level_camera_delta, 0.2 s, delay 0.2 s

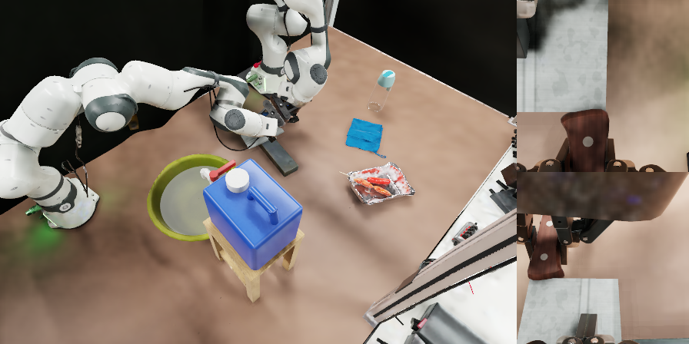R 58 946 865, 39 75 54, 52 30 -80, 1. L 104 950 957, -29 90 33, -51 -44 74, 28. Camera 1004, 0 82 57, 100 0 0

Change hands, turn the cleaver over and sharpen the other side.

R517505477500500500499 L520501469502501501472
